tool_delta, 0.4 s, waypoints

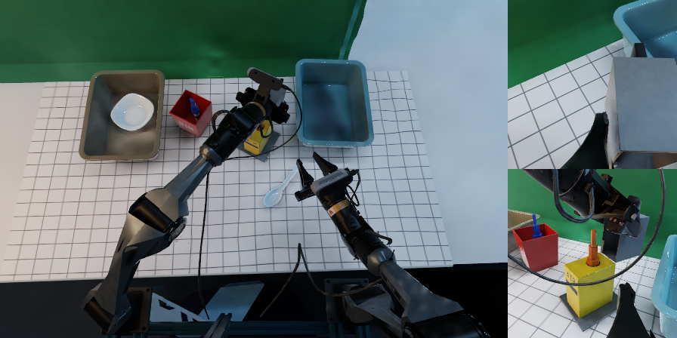R 143 691 261, -43 14 89, 90 0 44, 39. L 55 707 445, 36 64 68, 88 1 -47, 67. Camera 878, 1 94 33, 100 -1 0

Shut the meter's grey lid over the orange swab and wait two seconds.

R502497499501500500501 L504500508500501501501
